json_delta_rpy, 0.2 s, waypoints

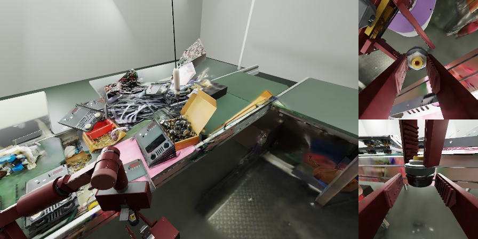R 390 167 -26, 67 73 -12, 73 -68 -3, 52. L 397 171 12, -12 -6 -99, -3 100 -6, 26. Base. Camera 139 0 638, 81 -1 -58, -1 -100 0

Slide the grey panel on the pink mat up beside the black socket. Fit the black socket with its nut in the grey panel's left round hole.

{"right": {"position": {"x": 1.2, "y": 0.7, "z": 0.1}, "rotation": {"roll": 0.0, "pitch": -0.1, "yaw": 0.0}, "grip": 0.13}, "left": {"position": {"x": -0.4, "y": 0.3, "z": -1.3}, "rotation": {"roll": 0.3, "pitch": -0.2, "yaw": -0.8}, "grip": 0.00}}
